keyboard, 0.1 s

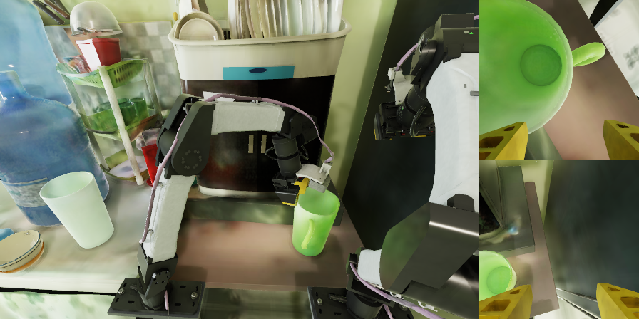R 343 207 437, 32 71 63, 95 -20 -26, 47. L 149 412 472, 26 95 -14, -57 4 -82, 54. Camera 559, -2 52 86, 100 3 0

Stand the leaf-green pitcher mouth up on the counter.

L> d3 f3 s3 e1 x1
